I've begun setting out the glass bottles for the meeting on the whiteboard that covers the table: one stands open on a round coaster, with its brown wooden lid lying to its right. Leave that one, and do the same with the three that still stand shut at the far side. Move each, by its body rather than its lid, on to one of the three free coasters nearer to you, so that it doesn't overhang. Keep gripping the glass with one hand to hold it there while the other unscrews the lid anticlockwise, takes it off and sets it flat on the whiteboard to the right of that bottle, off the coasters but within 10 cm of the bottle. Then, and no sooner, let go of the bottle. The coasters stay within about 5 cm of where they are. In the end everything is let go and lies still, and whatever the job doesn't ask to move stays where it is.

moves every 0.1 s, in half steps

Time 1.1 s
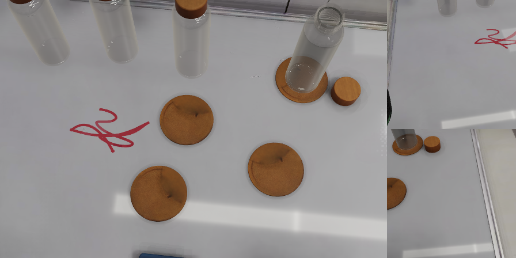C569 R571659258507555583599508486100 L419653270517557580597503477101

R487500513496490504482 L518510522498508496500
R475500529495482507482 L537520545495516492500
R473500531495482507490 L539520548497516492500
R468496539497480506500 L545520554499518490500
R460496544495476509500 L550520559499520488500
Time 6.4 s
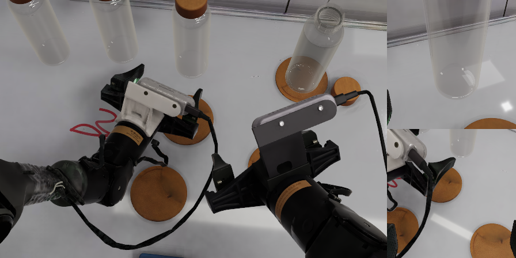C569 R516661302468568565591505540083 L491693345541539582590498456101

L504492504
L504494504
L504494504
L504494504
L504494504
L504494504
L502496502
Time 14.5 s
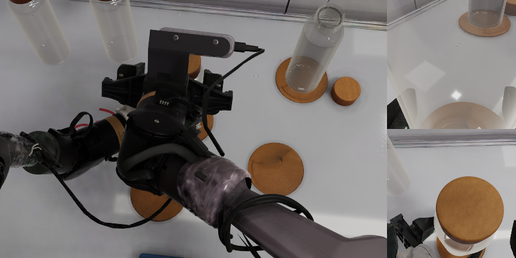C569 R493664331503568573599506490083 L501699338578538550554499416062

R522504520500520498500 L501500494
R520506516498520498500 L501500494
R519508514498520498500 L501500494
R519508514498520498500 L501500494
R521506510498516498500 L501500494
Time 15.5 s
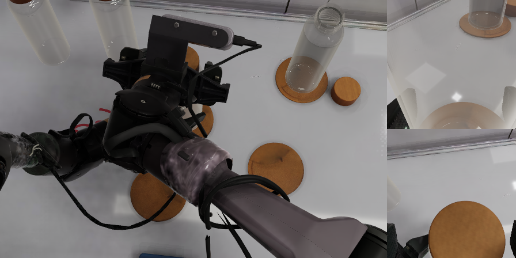C569 R494666337512568572597506478083 L501699338578537551555499416062

R516500496498506498500 L504500496
R514500497498506498500 L504500496
R514500497498506498500 L504500496
R516500496498506498500 L504500496
R514500497498506498500 L504500496
R516500496498506498500 L504500496
R516500496498506498500 L502500496
R514502497498506498500 L502500496
R514498497498506498484 L500500498
R514494499498506498484 L500500502
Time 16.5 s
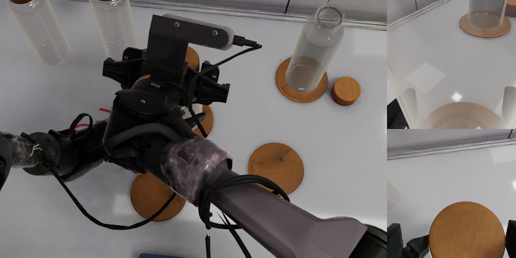C569 R494666337512568572597506478075 L501699338578537551555499416062

R514496497498506498460
R514498497498506498467
R512500497498504498481
R508500497498504500488
R508500497498504500488
R508500497500504500488
R506500497500488498490
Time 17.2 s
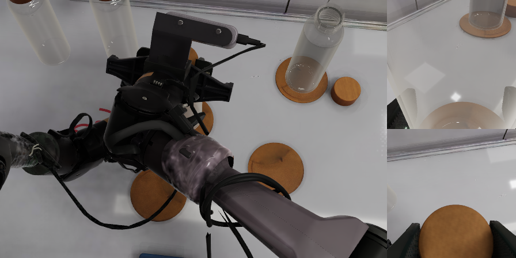C569 R496665337514568572597505476048 L501699338578537550555498417062

R506500497500472498490
R502500496500458498490
R500500496500450496490
R498500496500448496490
R498500496500446498490
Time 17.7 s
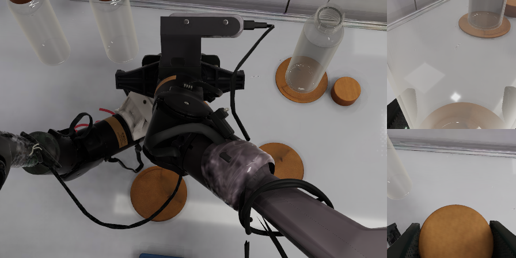C569 R495665337493568573600505505048 L501699338578537550555498416062

R498500496500446498490
R497500494502446498490
R499498494502448498490
R499498494502448500490
R499498494500450500490
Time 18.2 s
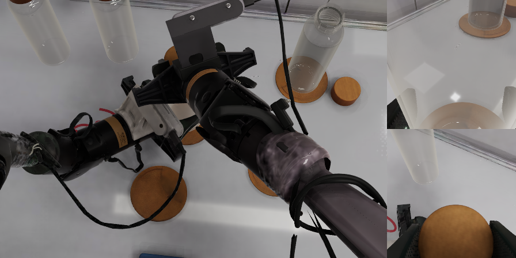C569 R494665336467569565591504541048 L501699338578537550555498416062

R499498494500452500490
R499500494500454500490
R501500494502454500490
R501500492502452500490
R499500492500450500490
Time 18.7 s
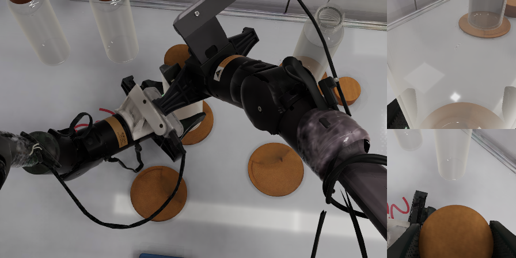C569 R494665336448568551572504569048 L501699338578537550555498416062

R499500492498448500490
R497500492498448500490
R497500492498448500490
R497500490498448500490
R499498490498448500490
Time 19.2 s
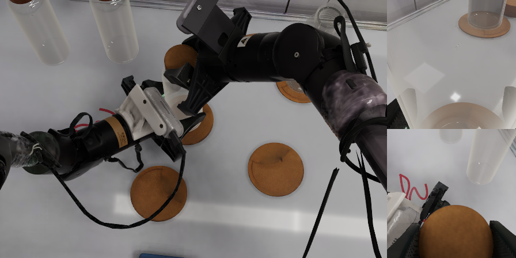C569 R493665335435569531546504589048 L501699338578537550554498416062

R499498490498448500490
R499494490498448502490
R499492490498448502490
R501478490498464502490
R501470492498482502490
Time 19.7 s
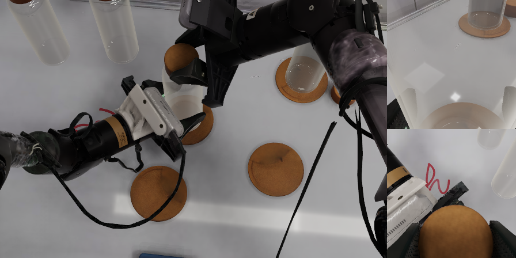C569 R493664334428569506512504599048 L501699338578537550554498416062

R501470492498494502490
R501470494498500502490
R501472494496504502490
R501470494496506502490
R501468494498506502490
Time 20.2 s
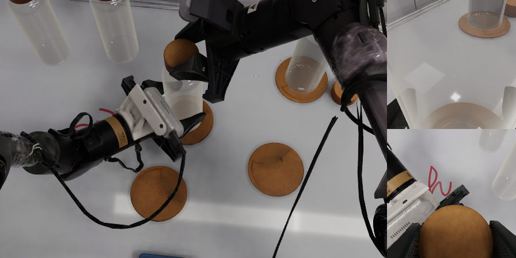C569 R493661334428569506513505599048 L501699338578537550554498416062

R501466494500506502490
R501462494502506502490
R499468494
R502474496
R500478496
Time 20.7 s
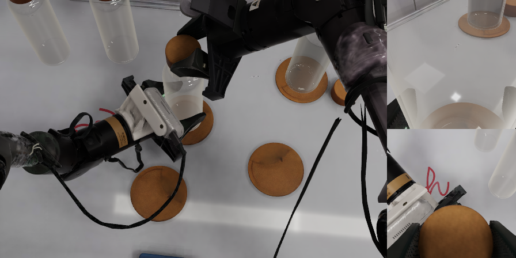C569 R494658334429570508516505599048 L501699338578537550554499416062

R500480496
R500480496
R498480496
R498480496
R500480496
R499482494
R497482494
R497482494
R499482494
R499482494
R497482494
R513480493500512502490
R527480491500522500490
R543482488500534498490
R551488487500540498490
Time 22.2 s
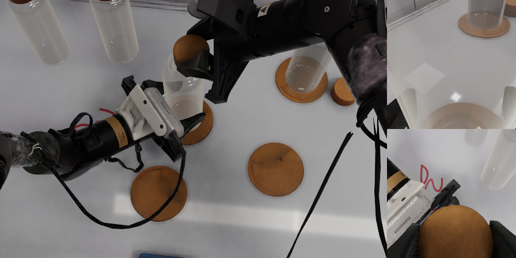C569 R498657333431571516527503596048 L501699338578537550554499416062

R557496488500544496490
R559500490500546496490
R555510491500548496490
R551518491502548496490
R545530492504548498490
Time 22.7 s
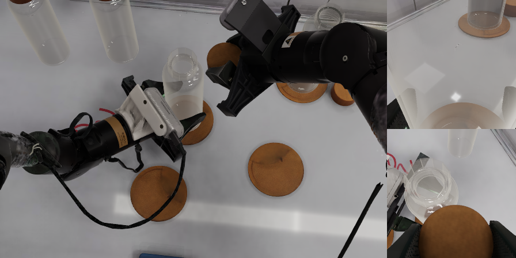C569 R510660332444574537556500583048 L501699338578537550554499416062

R537538492506546497490
R529552493508546497490
R525560493510546499490
R520568494512540501490
R514572497512532503490
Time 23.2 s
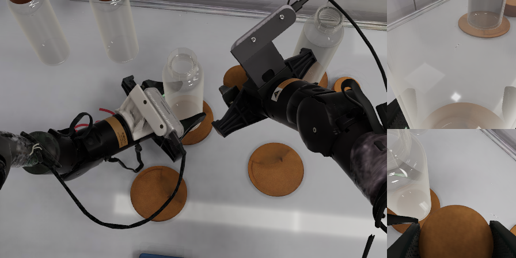C569 R516672331460574554577494564048 L501699338578537550554499416062

R510560497512524503490
R504566498511512507490
R502576496507504509490
R502574496505500508490
R504560500503498508490
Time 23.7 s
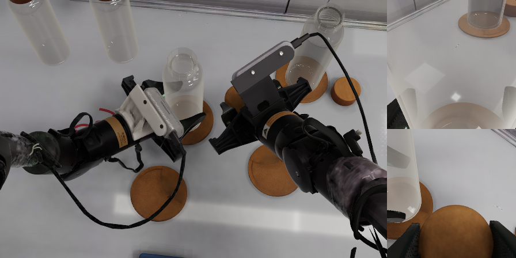C569 R517688331465569563582491556048 L501699338578537550554499416062

R502548496499492510490
R499560494495484513490
R499564490491482513490
R497576488487478511490
R495572490487478511490
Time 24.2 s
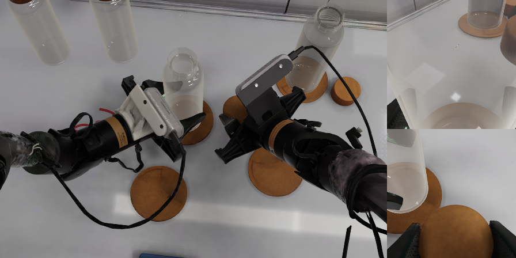C569 R517700331454569556576498565048 L501699338578537550554499416062

R495562492489480511490
R494548497493488509490
R492534505497494506490
R495526509
R497520510
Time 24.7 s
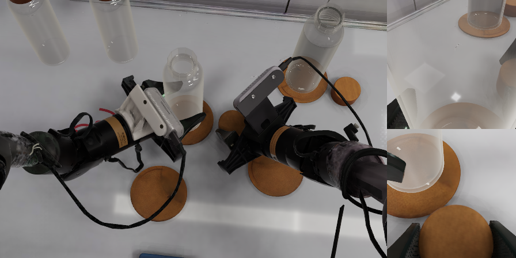C569 R515710329447570548569504572048 L501699338578537550554499416062

R499514510
R501508508
R501508508
R501508506
R501506506
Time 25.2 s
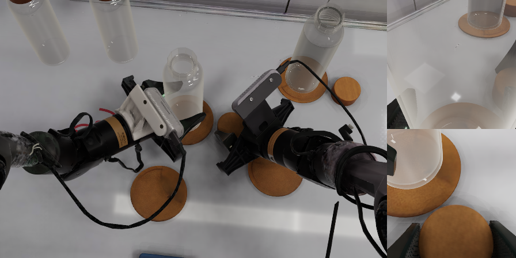C569 R515714330447570548569504572048 L501699338578537550554499416062

R503504506
R503504506
R502502504500504504527
R504502504500504502527
R504502504500504502518
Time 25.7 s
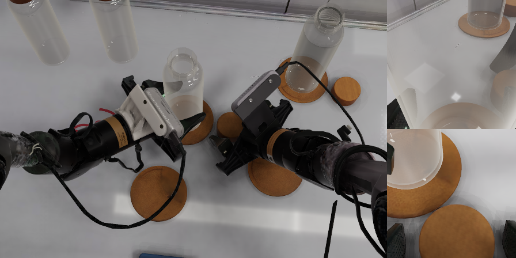C569 R514715330446569548569504572071 L501699338578537550554499416062

R504500504
R504498502
R504498502
R504498502
R504498502
R504498502
R504498502
R504498502
R504498502
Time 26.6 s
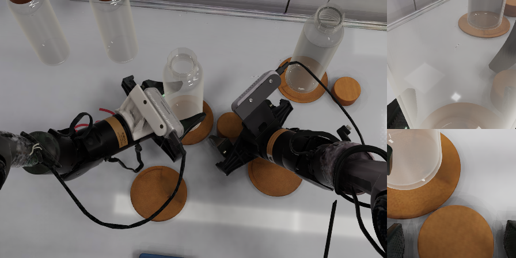C569 R514715330446569549570504572073 L501699338578537550554499416062

R504498502
hold
hold
hold
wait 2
R507472489
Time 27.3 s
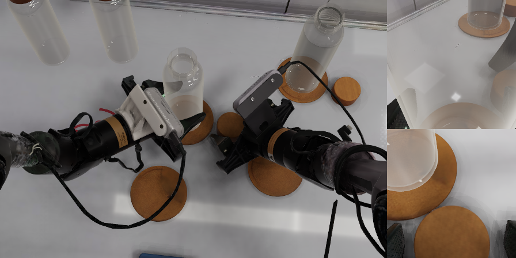C569 R515715331446568549570504571073 L501699338578537550554499416062

R512444483
R512446483
R505448469497502494500
R499452454495508490500
R495448444495510488500
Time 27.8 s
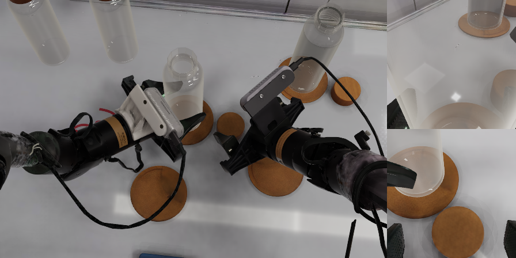C569 R516702326448568551573505568073 L501699338578537550554499416062

R486446437495510490500
R484446435497512490500
R484448435497514490500
R484450435497514490500 L500498500500500500539
R486448435497516492500 L500500500500500500539
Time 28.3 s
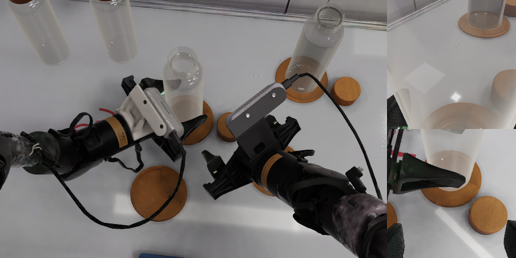C569 R511690313454570554578502563073 L501699338578537550554499416081

R488448437497518494500 L500500500500500500529
R486446437498518496509 L481498488500500500510
R486446439498518496509 L461496474
R486446439498518496505 L448494463
R484442443498518498500 L433488472502496500500
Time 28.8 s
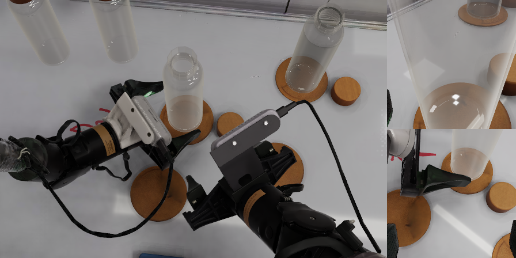C569 R507679300461572558583501555082 L495700334577539550555498416100

R481434448498520500500 L424484483502492498500
R479428452498520504500 L419484492502490498500
R479428452498518504500 L416486506502486498500
R481430452498518504500 L417488516500484500500
R481430452498518504500 L416490522500482500500
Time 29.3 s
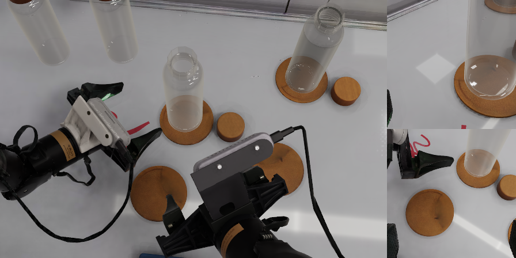C569 R501667291464571560588504547082 L479698334573540556562498421100

R489450467500514502500 L443490516500486498500
R498470484500510500500 L441492518500486500500
R506486495502506498500 L436492520500484500500
R506490499 L422492528500480500500
R504490502 L442496520498484498500
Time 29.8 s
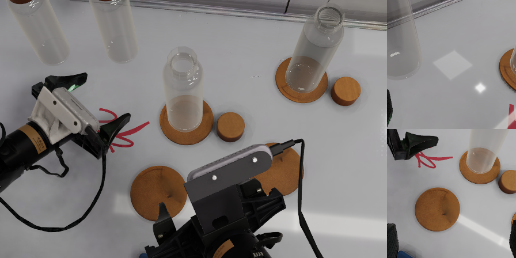C569 R499662286467572561590506542082 L463697340564541565572499431100

R502488502 L441498518498484498500
R502488502 L436498520498482500500
R502490502 L422498524496478500500
R502490502 L441498518496484500500
R502490502 L439500518496484498500
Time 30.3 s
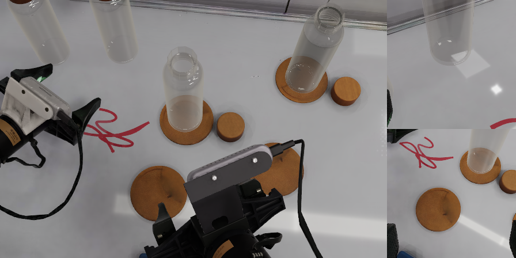C569 R499662286467572561591506542082 L449697345555542573580499440100

R502490504 L432500521496482498500
R504490504 L426500525498480500500
R504490504 L440498522498482500500
R502490502 L450496521500486500500
R502490502 L454494523500486500500
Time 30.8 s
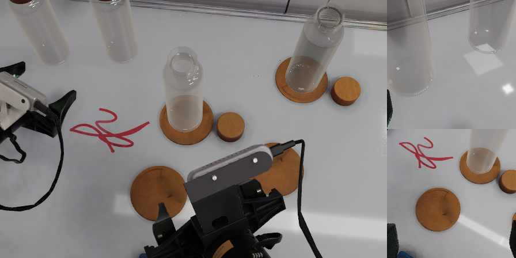C569 R499662286467572561591506542082 L437698348547544577586499449100

R502492502 L458492522500488498500
R502492504 L462494520500488498500
R502492504 L467494515500490498500
R502492504 L475494512500492500500
R502492504 L479494512500494500500
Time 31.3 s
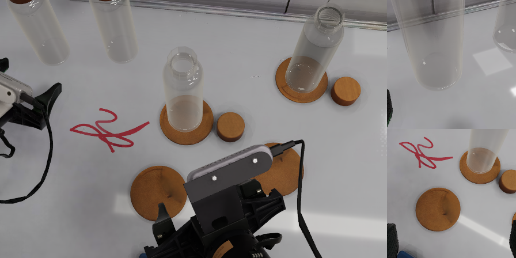C569 R499662286467572561591506542082 L431698351542544580589499454100

R502492504 L479494512
R502492502 L479492514502494498500
R502492502 L479492514502494498500
R502492502 L487494509
R500492502 L493496507
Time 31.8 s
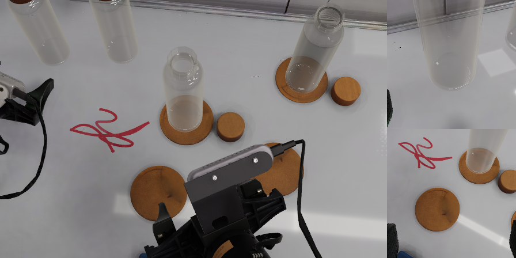C569 R499661286467572562591506542082 L427697352539544581590499457100

R500494502 L497496506
R500492502 L499496506
R500494502 L497496506
R500494502 L498498504
R500494502 L499496506
R500494502 L498498504
R500494502 L498498504
R500494502 L499496506
R500496502 L499496506
L498498504
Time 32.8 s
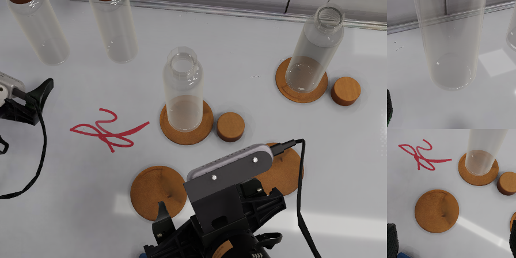C569 R499661286467571562591505542082 L427697352539544581590499457100

L498498504
L498496504
L511502531
L522508556
L529510573
L531514569
L526512558
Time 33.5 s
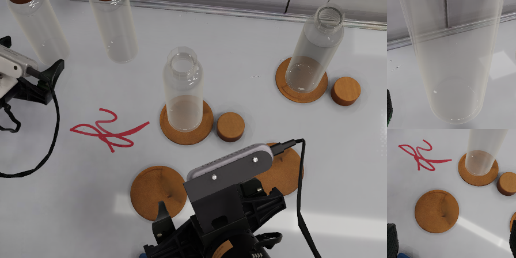C569 R499661286467571562591505542082 L432698363539543581590500457100

L516510537
L513508531
L513506529
L513506531
L513504527
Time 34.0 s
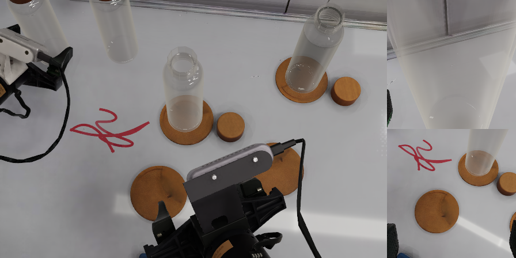C569 R499661286467571562591505542082 L434699369539543581590500457100

L510504523
L510506521
L508506521
L508504521
L508504517
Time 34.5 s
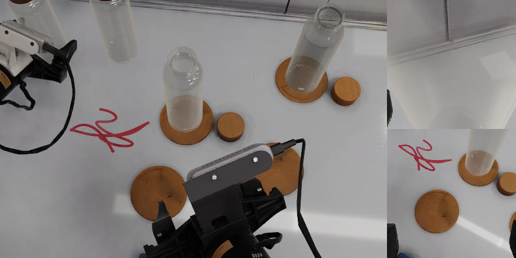C569 R499661286467571562591505542082 L436699372539544581590500457100

L507504511
L505504506
L502504504
L502504504
L502504504
L502504504
L502504504
L502504504
L502502504
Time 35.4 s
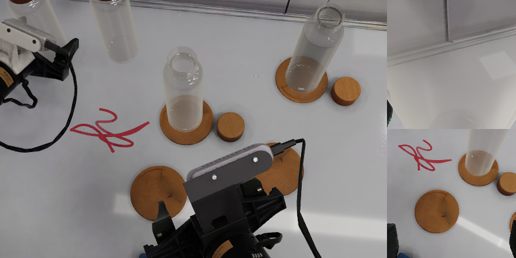C569 R499661286467571562591505542082 L436699373539544581590499457100

hold
hold
hold
hold
L500500500500500500482
L500500500500500500482
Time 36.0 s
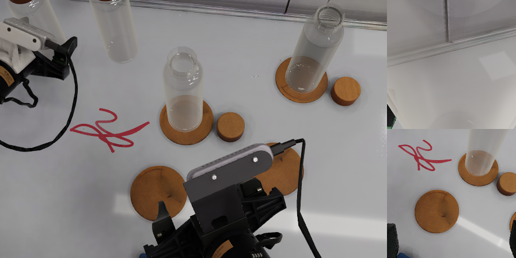C569 R499661286467571562591505542082 L436699373538544581591499458088

L500500500500500500460
L500500500500500500462
L500500500500500500476
L500500500500500500484
L500500500500500500484
L500500500500500500484
L502470504506500497490
L505440508510502497490
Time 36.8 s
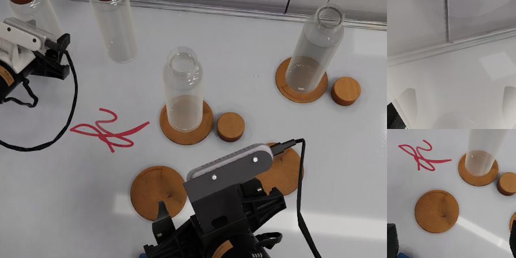C569 R499661286467571562591505542082 L436699373538544581591498458062

L505436510512502497490
L523426488512508497490
L541420466512514497490
L549424451512516497490
L556444440510520499490
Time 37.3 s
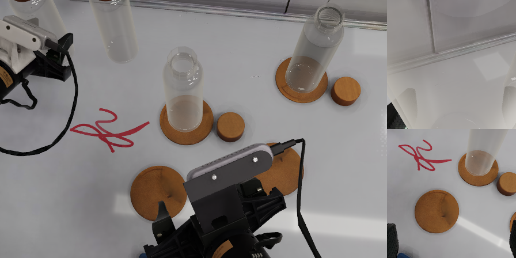C569 R499661286468571562591505542082 L441692368542544579589498454062

L558460434508522499490
L561466430510526497490
L547464451512520497490
L550462453514522497490
L553462447514524497490
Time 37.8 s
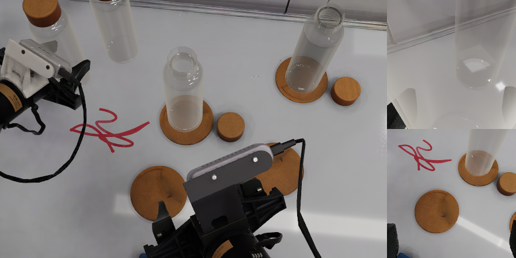C569 R499661286468571562591505542082 L450692356551546573583497444062

L562462434514528497490
L551464451514522497490
L551464449514522495490
L553466445514524495490
L560468432512528495490
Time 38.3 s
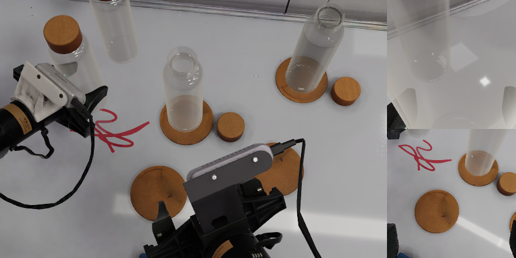C569 R499661286468571562591505542082 L458692346560546566575497434062

L547468449512524495490
L549468447512524495490
L550468441512524495490
L559468428512528495490
L549468445512522495490
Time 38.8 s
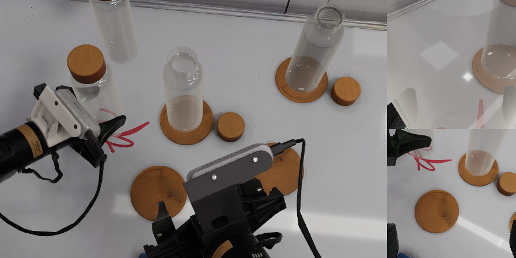C569 R499661286468571562591505542082 L467692333568547556565497424062

L547470445511524493490
L550470441511524493490
L557472428511528493490
L547472443511522493490
L545474443511524491490
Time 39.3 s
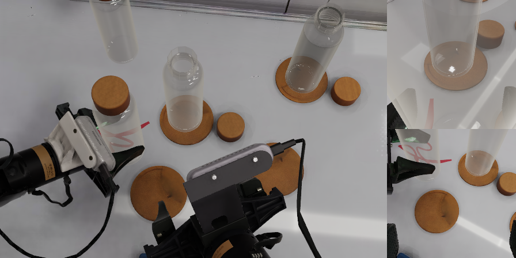C569 R499661286468571562591505542082 L477693320576547545552497415062

L548474437509526491490
L555476426509528491490
L543476444509522491490
R477492508498508500500 L543484444509522491490
R451486515494516501500 L544490441509522491490
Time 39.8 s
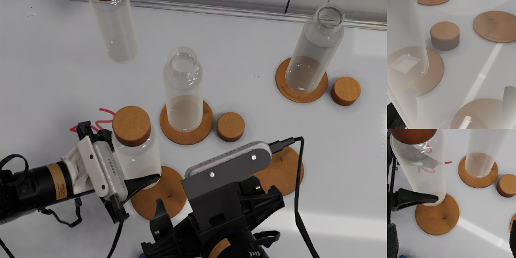C569 R498659288468571563592505540082 L485693309582546534539498408062

R451490513494516501500 L539492446507520491490
R443500518492524499500 L526508461505512493490
R442508522492530497500 L514518479503506494490
R450510519492528497500 L509516489503502494490
R468524523494528499500 L505506493505500493490
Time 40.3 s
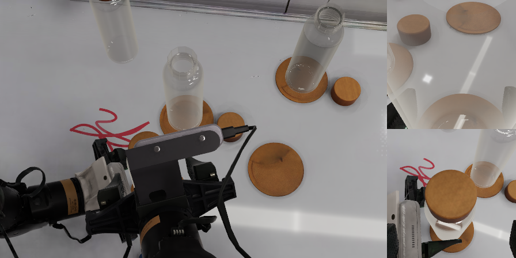C569 R486657293479572566597505525082 L489698303584546528533498405062

R482534526496528498500 L505498493505500493490
R489538527496526500500 L501502492
R494530525498522500500 L499502492
R498524522498520500500 L499502492
R502520522498518498500 L499502492
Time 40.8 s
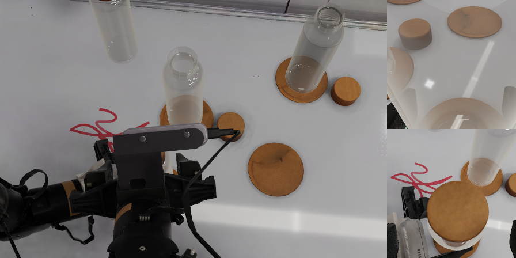C569 R483662297488573567599506511082 L490698303585544529533499406062

R502520520500518498500 L499502492
R504522518500516498500 L499502492
R504520518500516498500 L499502492
R504520518498516500500 L499502492
R504518516498514498500 L499502492
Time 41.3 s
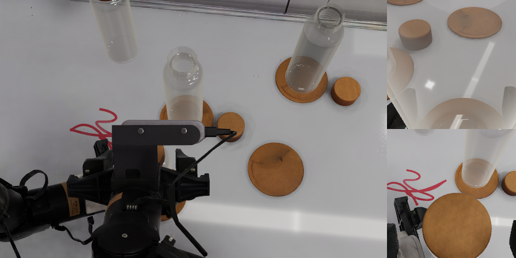C569 R483664300495573568600506501082 L490698303585543530533499406062

R505514512500510498500 L499502492
R505512506500506498500 L499502494
R504510504 L499502494
R504510502 L499502494
R504510502 L499502494
R504510502 L499502494
R504510502 L499502494
R504510502 L499502494
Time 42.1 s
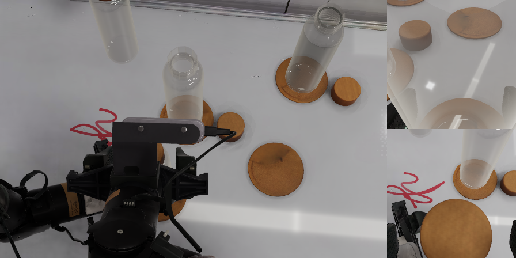C569 R483665301496573568600506499082 L490698303585543530533499406062

R504510502 L500502496
R504508502
R502504502
R502504502
R502504500
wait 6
R500502502500500500484
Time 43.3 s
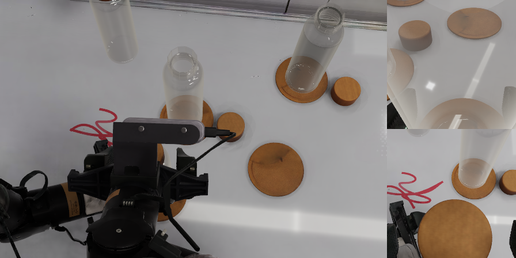C569 R483665301497573568600506498078 L490698302585543530533500406062

R499502506500500498484 L500500500
R498502504498500498461
R498500504500500500468
R498496502500500502482
R498496500500500502487
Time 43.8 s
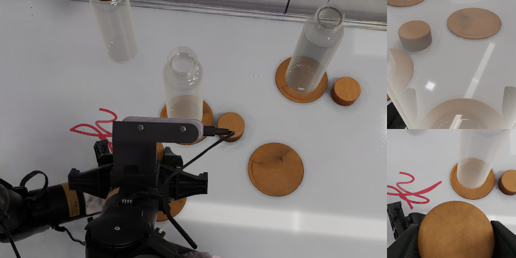C569 R484666302498574568600504498049 L490698302585543530533500406062

R498496502500500502487
R498496500500500502487
R496496500500484502490
R496496500500468500490
R496498500500454500490
R496496500500448500490
R494496501502446500490
